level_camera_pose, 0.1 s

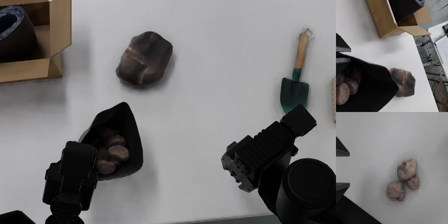R 136 938 184, -7 100 2, 62 5 -78, 40. L -168 878 211, -4 65 76, 96 23 -15, 9. Camera 1031, 0 95 31, 100 0 0
R534734296493600502562505422040 L458719303496565576596523485009

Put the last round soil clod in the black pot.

R539737296496600501563503422039 L458719303496565576596523485000
